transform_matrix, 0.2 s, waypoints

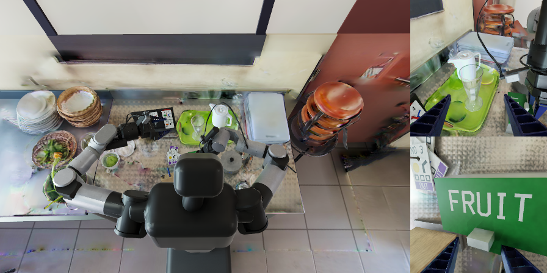R 320 -21 70, -2 43 -90, 17 -89 -43, 53. L 443 139 294, 38 -89 -25, -92 -39 0, 72. Camera -162 -31 1309, 47 -2 -88, -1 -100 2
right matrix: 0.984 0.175 -0.023 0.320 0.167 -0.887 0.429 -0.021 0.055 -0.427 -0.903 0.070; gripper: 0.053
left matrix: 0.093 -0.922 0.376 0.443 -0.230 -0.388 -0.893 0.139 0.969 -0.004 -0.248 0.294; gripper: 0.072

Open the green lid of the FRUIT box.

right matrix: 0.984 0.176 -0.019 0.325 0.167 -0.888 0.429 -0.020 0.059 -0.426 -0.903 0.096; gripper: 0.054
left matrix: 0.093 -0.922 0.375 0.443 -0.230 -0.386 -0.893 0.139 0.969 -0.003 -0.248 0.294
